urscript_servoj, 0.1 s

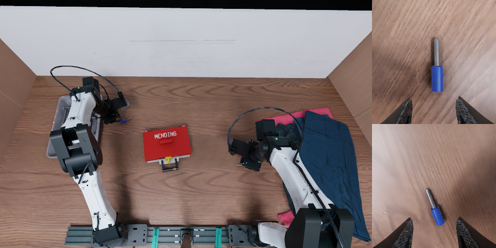R joints 0 85 56 -52 -9 -69, 275 -226 100, 15 16 -98, 93 -37 8, 36. L joints 13 137 114 -61 17 74, 483 326 59, 17 -25 -95, -87 -50 -3, 37. Camera 41 18 876, 45 -1 -89, 0 -100 1
servoj([0.0011, 1.4871, 0.9749, -0.9147, -0.1586, -1.2005]) # right
rq_move(153) # right
servoj([0.2277, 2.3902, 1.9956, -1.0721, 0.2923, 1.2934]) # left
rq_move(152) # left

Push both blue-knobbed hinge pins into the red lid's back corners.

servoj([-0.1158, 1.5298, 0.9865, -0.9291, -0.2384, -1.5442]) # right
rq_move(151) # right
rq_move(151) # left
